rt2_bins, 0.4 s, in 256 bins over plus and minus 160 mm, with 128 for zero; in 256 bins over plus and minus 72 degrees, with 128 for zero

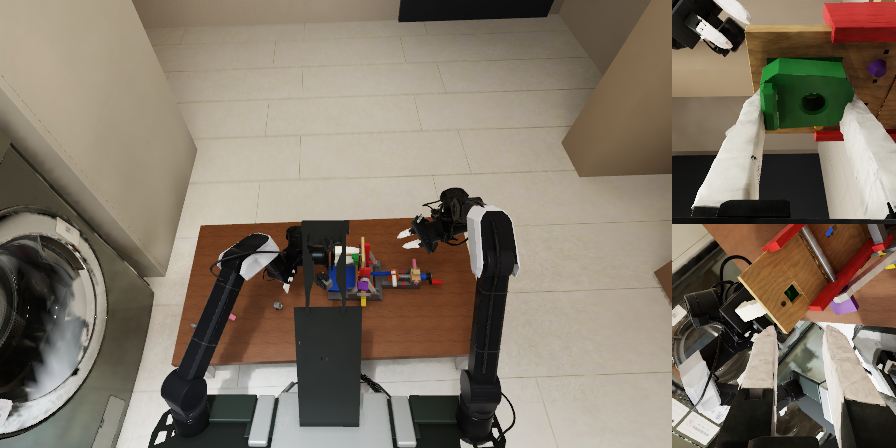R 401 -207 532, 13 72 -68, -58 -50 -64, 27. L 390 -60 464, 0 -100 -4, 0 4 -100, 47. Camera -175 -26 1455, 57 1 -82, 0 -100 -2

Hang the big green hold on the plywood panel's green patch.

0 128 128 128 128 128 128 187 128 127 127 129 128 127 251
